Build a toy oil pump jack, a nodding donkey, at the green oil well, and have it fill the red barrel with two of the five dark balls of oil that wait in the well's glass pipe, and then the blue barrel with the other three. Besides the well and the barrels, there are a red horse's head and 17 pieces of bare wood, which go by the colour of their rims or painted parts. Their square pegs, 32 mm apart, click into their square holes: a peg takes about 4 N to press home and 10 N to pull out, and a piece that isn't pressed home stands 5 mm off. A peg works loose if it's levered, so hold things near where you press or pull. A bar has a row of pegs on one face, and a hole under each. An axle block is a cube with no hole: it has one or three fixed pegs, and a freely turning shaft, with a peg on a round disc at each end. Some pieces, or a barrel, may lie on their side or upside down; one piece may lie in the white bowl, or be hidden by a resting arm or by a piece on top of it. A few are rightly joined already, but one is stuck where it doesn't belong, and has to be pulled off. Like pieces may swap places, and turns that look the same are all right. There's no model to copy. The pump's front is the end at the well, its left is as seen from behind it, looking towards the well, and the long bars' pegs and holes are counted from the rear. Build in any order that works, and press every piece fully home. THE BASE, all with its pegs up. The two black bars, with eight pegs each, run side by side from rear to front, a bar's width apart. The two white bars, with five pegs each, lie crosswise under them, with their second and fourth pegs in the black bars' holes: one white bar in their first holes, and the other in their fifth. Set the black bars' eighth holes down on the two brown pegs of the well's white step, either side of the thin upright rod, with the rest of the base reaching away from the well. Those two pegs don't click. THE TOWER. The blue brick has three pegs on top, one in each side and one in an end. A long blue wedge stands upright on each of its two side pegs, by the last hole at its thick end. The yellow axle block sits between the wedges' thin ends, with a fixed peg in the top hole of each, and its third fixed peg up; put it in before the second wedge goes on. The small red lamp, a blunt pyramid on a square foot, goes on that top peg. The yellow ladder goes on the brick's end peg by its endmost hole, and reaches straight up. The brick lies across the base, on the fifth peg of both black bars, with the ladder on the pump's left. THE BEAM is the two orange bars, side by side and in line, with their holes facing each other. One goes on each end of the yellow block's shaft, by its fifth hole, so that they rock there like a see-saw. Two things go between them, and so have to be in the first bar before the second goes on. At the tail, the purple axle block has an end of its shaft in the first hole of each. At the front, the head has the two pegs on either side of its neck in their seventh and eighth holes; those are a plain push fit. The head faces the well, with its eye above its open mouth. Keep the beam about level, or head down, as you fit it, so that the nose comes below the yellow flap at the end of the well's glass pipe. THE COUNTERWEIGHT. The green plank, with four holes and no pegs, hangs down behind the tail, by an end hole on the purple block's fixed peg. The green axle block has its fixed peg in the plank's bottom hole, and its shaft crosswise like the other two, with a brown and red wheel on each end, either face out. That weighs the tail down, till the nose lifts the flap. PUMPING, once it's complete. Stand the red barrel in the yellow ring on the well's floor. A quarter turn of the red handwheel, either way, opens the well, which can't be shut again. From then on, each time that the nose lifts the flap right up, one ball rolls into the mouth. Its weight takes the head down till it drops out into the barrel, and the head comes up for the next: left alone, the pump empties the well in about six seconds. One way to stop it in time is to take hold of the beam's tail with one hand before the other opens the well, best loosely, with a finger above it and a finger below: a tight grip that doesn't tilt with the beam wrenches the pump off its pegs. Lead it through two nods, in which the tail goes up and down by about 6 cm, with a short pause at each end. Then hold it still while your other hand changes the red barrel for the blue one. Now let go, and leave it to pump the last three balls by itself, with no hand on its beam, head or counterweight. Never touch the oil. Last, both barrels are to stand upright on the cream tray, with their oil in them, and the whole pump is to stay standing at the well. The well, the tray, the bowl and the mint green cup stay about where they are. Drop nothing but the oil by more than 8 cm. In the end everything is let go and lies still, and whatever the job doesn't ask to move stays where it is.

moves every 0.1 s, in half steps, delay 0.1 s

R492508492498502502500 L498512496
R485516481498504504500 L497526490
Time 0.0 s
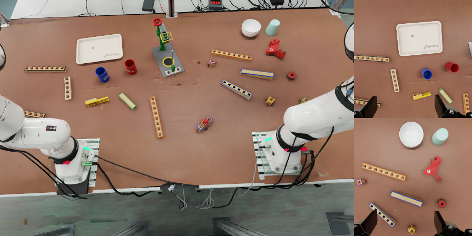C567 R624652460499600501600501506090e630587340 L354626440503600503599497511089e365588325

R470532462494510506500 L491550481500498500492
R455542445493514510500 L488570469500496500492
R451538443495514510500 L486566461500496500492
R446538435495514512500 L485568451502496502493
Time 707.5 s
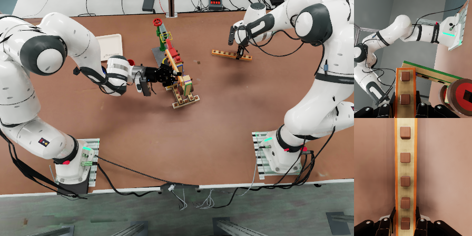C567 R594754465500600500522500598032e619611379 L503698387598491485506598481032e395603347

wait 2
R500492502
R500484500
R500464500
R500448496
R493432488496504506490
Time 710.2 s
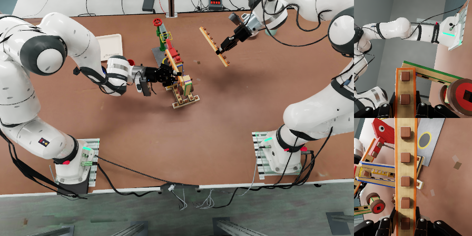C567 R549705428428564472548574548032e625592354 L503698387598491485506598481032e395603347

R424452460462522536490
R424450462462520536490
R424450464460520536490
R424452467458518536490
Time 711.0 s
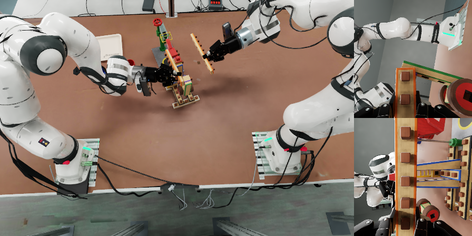C567 R529695410411529466529596506032e624593354 L503698387598491485506598481032e395603347

R448472501472510526490
R453474507477508525490
R457476510479508523490
R461478514483508519490
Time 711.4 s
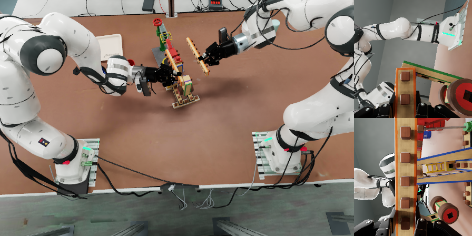C567 R524693405408517465521598493032e624594356 L503698387598491485506598481032e395603347

R465480516485508517490
R469480518487508515490
R471480518487508515490
R469480518487508517490
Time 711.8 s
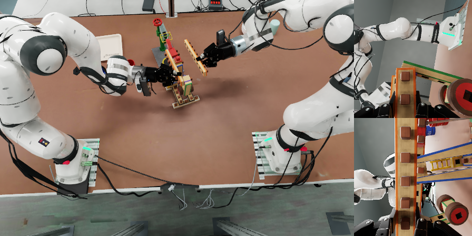C567 R521692404407512464518598487032e623595358 L503698387598491485506598481032e395603347

R469480518487508517490
R471482520491508516490
R477484525493508514490
R478486527495508512490
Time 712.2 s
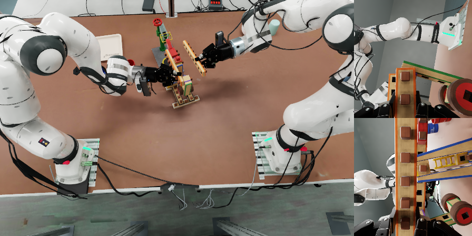C567 R519691402407508464515597483032e623595359 L503698387598491485506598481032e395603347

R480486527495506512490
R480486527497506512490
R480486527497506512490
R485488525497506510490
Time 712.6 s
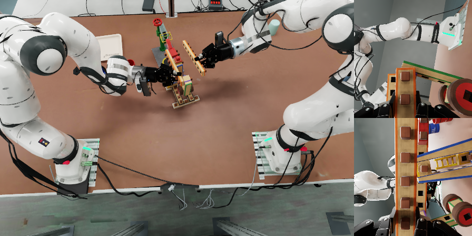C567 R519690403407506465514597481032e623596360 L503698387598491485506598481032e395603347

R489492521500504508490
R495496516500502506490
R499498510
R502498504
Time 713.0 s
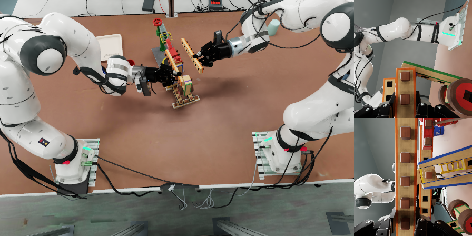C567 R517689405406503467510597480032e623597362 L503698387598491485506598481032e395603347

hold
R502498496
R500498494
R500500494
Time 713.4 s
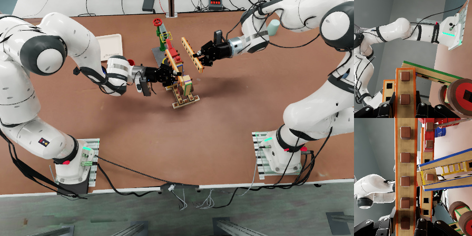C567 R517689406406501467508598480032e624598363 L503698387598491485506598481032e395603347

R502500496
R502500496
R502500496
R502500496
R502500496
R504506496
R504510494502498498490
R504522492500496498490
R505534490500494500490
R505546490500490500490
R505554490500490500490
R502550494498490500490
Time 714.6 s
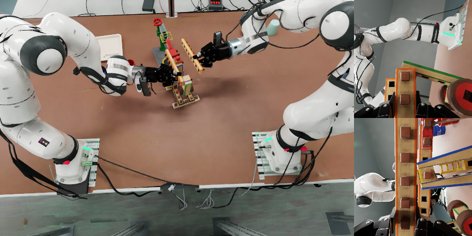C567 R517691405406501466509598480032e624598364 L503698387598491485506598481032e395603347

R500546498498490500490
R500542500500490500490
R498538500500490500490
R498536500500490500490
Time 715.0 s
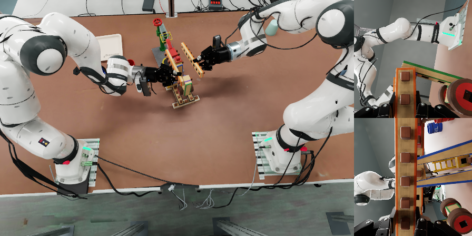C567 R517695404407500464508598479032e624601368 L503698387598491485506598481032e395603347

R494534500500490500490
R492532498500490500490
R490528497500492498490
R490524495502492498490
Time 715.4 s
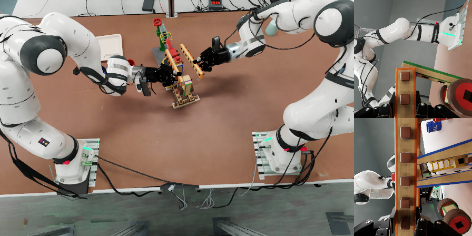C567 R517697404407500463508597479032e624603370 L503698387598491485506598481032e395603347

R492522496502492498490
R494522498502494498490
R496522500502494498490
R496522500502494498490
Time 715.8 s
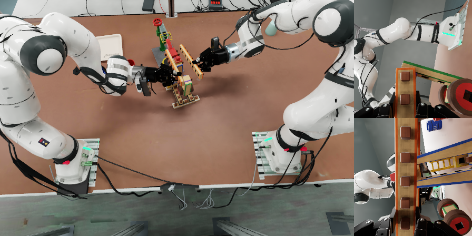C567 R516697403407499462508597479032e624603371 L503698387598491485506598481032e395603347

R496522500500494498490
R496520500
R496516502
R498510502
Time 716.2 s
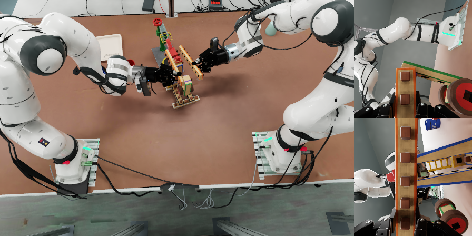C567 R516699403408500460509598480032e623604372 L503698387598491485506598481032e395603347

hold
hold
R502496500
R502494498
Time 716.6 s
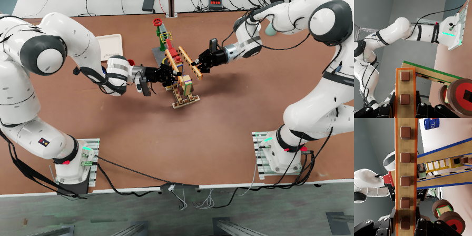C567 R516701403408500460509597479032e623606374 L503698387598491485506598481032e395603347

R502496498
R502496496
R502496496
R502496496
R502496496
R502496496
R502496496
R502496496
R500496496
R500496496
R498498496
R496498496
R494500496
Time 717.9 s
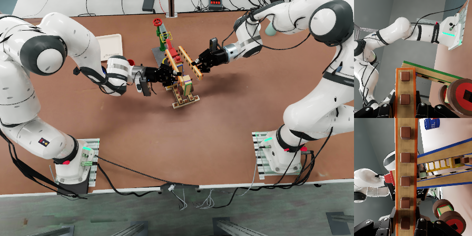C567 R516700403408500460509598480032e623605373 L503698387598491485506598481032e395603347

R494500498
R492500498
R492500500
R492500500
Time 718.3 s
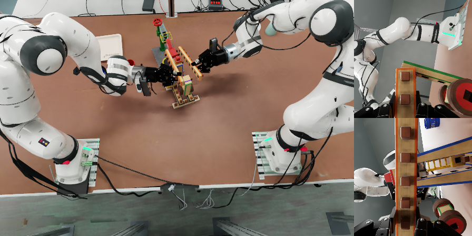C567 R515700402409500459509598480032e623605373 L503698387598491485506598481032e395603347

R492502500
R490502501
R490500501
R492500502
R492500504
R492498504
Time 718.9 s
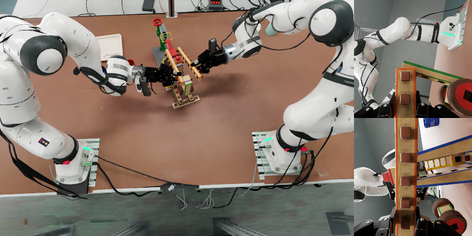C567 R515700402409501459510598480032e623605373 L503698387598491485506598481032e395603347

R492498506
R492498506
R492498506
R490498505
R490498505
R490498505
R490498507
R490496505
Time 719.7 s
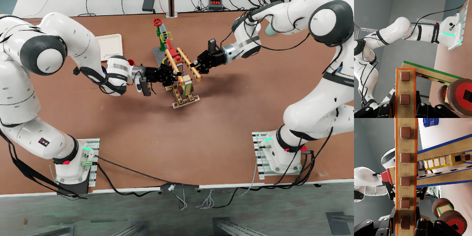C567 R514700401409501459510598480032e622605373 L503698387598491485506598481032e395603347

R490498505
R492498502
R492500500
R494500500
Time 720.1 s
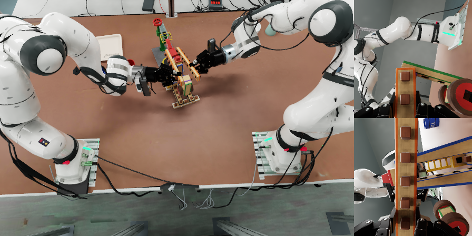C567 R513700402408501460510597480032e622605373 L503698387598491485506598481032e395603347

R494498500
R494498500502500500490
R492498500
R494498498
R494498498
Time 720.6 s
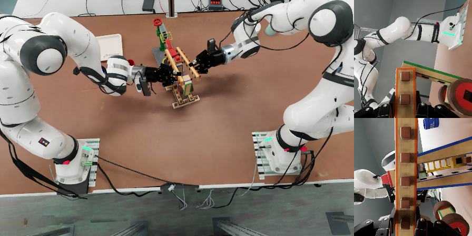C567 R512700402408501460510597480032e622605373 L503698387598491485506598481032e395603347

R496496498
R496496498
R498496500
R498498500
R498498500
hold
R498498500
hold
R498498502
R498498502502502502490
R498500502
hold
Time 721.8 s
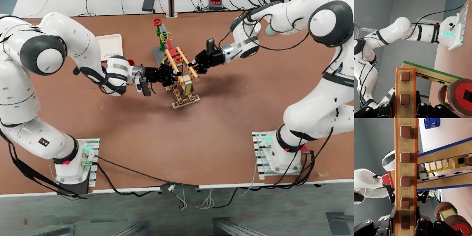C567 R511700401408501460509598481032e621605373 L503698387598491485506598481032e395603347

R500504500
R502504502500504498490
R502504502
R502504500
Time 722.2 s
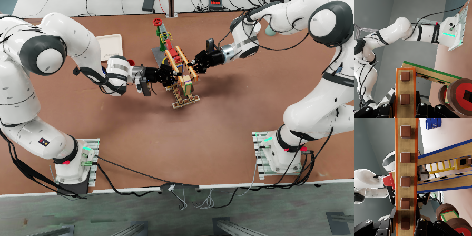C567 R511699401408501460509598481032e621605372 L504698386598491485506598481032e395603347

R502504498
R502504498500504498490
R502502496
R502502496
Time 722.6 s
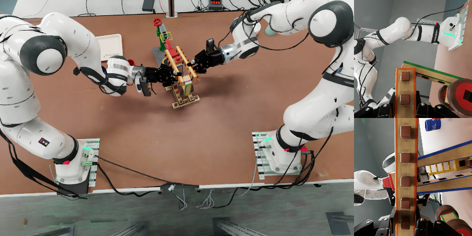C567 R510700402408501462509598481032e621604372 L503698386598491485506598481032e395603347

R500502496500502500490
hold
R498500498500504500490
hold
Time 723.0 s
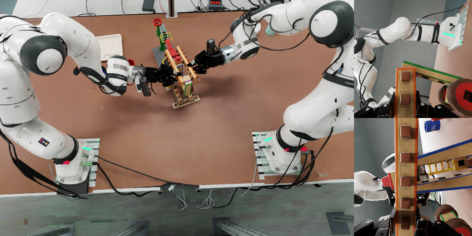C567 R510700401407502463509598481032e621604371 L503698386598491485506598481032e395603347

R498500498
R498500498
R496500500
R496500500500502500490
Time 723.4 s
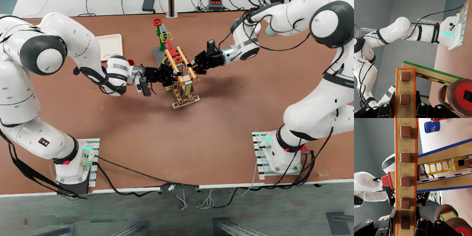C567 R510700401407502464509598481032e621603371 L503698387598491485506598481032e395603347

R496500500
hold
R496500500500504500490
hold
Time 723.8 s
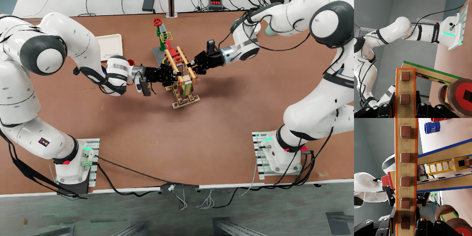C567 R510700401406502465509598481032e621603371 L503698387598491485506598481032e395603347

hold
R498500500
hold
hold
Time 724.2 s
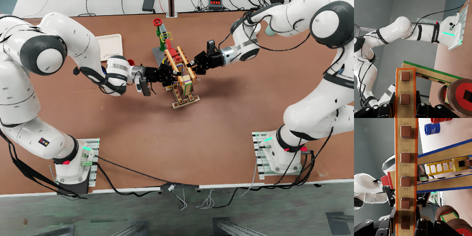C567 R509700401406502466509598481032e621603370 L503698387599491485506598481032e395603347

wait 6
R498500502500498500490
hold
R500500504500496500490
R500502504500494500490
R500502506500492500490
R500502508500490500490
R500502508500490500490
R502504508498490500490
R502504508496492500490
R502504508496492500490
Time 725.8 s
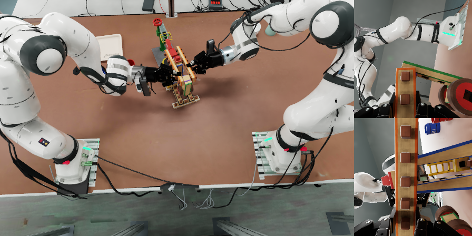C567 R509700401406503465509598482032e621603370 L503698387599491485506598481032e395603347

R500504508496494502490
R500504506496496502490
R498504504496496504490
R500504500
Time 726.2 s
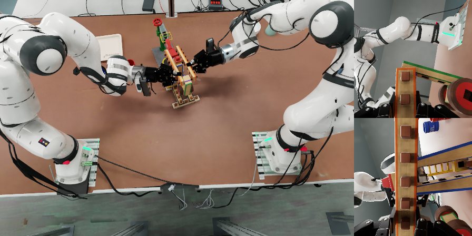C567 R510700402407503462511598482032e621604371 L503698387599491485506598481032e395603347

hold
hold
R498502498502500500490
hold
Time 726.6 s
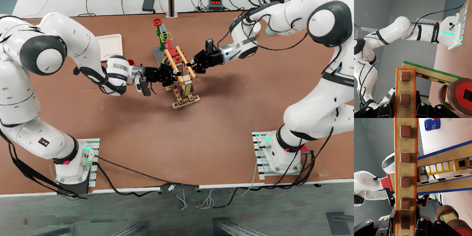C567 R510700402408501461509598480032e621605373 L503698387599491485506598481032e395603347

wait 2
R498498498
R498498496504502498490
R498498496
R498498496
R498498496
R496498494
R496496494
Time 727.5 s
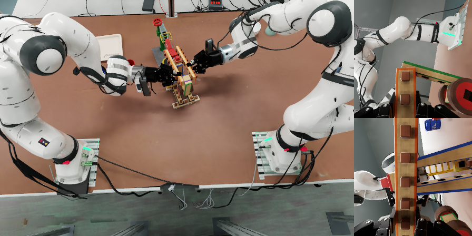C567 R510700402408501461509598481032e621605373 L503698387599491485506598481032e395603347

R496496492
R496496492
R496496492
R496496492
R496496492
R496496492
R496496494
R496496494
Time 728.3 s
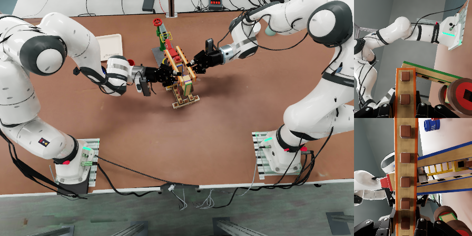C567 R510700402408502461510598482032e621605373 L503698387598491485506598481032e395603347

R496496496
R496496496
R496496496
R496496496
R496496496
R496496498
R496496498
R496496498
R498496498
R502496500
R508496502
R514496505
R520496505
R524496507
R529498510
R535498512
R541498514
R545498517
R549498519
